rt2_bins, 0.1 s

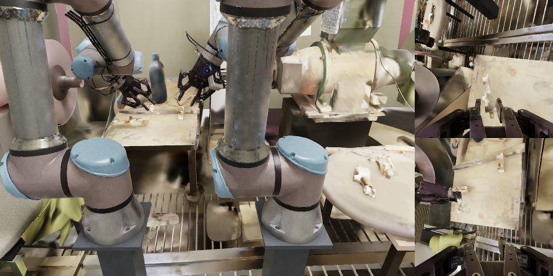R 414 60 185, 8 51 -86, 8 -86 -50, 43. L 518 216 127, 10 -63 -77, -17 75 -64, 30. Camera -564 -15 565, 88 0 -48, 0 -100 -1

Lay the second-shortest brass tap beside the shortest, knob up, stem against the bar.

0 133 140 127 135 127 129 128 128 128 128 128 128 128 254
